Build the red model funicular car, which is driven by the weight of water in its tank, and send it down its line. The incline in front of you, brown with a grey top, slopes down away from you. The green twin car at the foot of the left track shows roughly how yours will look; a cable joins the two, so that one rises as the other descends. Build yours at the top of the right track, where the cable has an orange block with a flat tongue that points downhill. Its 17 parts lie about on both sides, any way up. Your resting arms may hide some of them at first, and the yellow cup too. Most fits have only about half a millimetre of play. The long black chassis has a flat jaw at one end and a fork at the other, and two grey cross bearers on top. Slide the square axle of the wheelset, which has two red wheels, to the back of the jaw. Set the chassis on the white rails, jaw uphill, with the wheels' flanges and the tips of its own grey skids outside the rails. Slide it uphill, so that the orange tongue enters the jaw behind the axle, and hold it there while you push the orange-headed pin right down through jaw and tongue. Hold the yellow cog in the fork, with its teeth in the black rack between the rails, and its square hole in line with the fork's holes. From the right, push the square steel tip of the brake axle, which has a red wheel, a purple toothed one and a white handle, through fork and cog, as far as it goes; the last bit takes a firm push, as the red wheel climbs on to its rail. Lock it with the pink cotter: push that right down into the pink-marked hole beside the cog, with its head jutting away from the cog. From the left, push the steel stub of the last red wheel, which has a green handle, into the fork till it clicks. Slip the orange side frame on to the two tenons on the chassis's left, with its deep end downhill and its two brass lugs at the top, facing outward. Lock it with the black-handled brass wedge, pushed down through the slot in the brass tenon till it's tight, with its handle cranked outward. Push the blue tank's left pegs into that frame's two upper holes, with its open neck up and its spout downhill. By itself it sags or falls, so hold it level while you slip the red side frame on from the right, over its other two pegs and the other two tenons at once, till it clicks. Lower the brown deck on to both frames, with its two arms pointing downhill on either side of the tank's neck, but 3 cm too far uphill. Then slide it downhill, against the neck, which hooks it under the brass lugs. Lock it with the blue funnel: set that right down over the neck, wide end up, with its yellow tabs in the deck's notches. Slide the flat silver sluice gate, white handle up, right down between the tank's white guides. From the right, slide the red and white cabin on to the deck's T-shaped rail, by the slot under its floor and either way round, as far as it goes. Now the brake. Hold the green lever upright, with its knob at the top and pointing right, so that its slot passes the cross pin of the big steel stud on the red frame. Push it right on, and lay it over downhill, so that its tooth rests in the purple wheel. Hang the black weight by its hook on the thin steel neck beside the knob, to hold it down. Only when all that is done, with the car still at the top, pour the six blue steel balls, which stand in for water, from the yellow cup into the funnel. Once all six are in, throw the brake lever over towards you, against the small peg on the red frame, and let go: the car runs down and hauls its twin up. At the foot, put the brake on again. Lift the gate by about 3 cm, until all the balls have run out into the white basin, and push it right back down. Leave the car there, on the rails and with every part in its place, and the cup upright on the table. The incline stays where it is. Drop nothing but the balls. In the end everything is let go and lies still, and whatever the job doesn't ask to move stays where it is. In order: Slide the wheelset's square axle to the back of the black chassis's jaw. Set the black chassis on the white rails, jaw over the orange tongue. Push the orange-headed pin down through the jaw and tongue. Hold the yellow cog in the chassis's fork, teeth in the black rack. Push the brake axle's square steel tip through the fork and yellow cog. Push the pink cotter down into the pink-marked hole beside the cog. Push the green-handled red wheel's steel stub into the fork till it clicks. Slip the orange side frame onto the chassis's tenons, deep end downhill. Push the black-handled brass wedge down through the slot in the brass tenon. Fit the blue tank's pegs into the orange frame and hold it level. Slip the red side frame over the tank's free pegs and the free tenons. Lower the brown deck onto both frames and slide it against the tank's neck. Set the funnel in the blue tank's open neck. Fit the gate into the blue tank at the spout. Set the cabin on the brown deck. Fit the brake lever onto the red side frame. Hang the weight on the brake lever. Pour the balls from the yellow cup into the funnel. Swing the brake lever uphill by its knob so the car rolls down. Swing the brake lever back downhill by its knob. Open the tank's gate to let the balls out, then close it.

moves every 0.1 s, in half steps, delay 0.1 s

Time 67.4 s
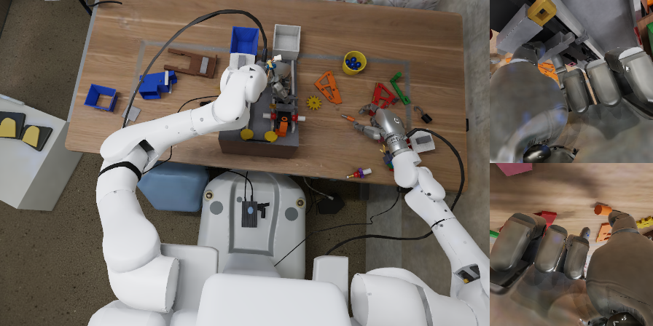C578 R598753336459586530447504415034e624674206 L531719342518592466504534594012e428676287

R491520509498492498500 L503502494
R491516509498494500500 L503502494
R491516509500494500500 L503502494
R491516507500494500500 L504502496
